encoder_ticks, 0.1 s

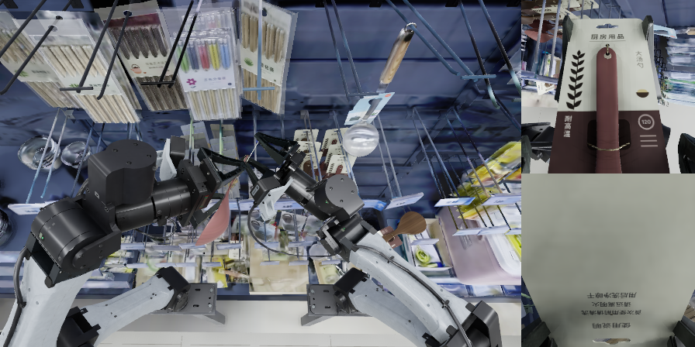R joints 40 50 36 29 -15 -62, 231 15 1212, 56 79 25, 20 -42 89, 70. L joints -41 53 93 -69 14 -78, 138 57 1249, 49 -74 -47, 20 -43 88, 94. Camera -102 -6 1707, 49 1 -87, 1 -100 -1
2498,2620,2461,2377,1879,1339,70,1586,2646,3101,1266,2211,1155,94

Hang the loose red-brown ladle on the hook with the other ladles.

2491,2614,2455,2377,1870,1340,65,1673,2640,3159,1188,2311,1208,94
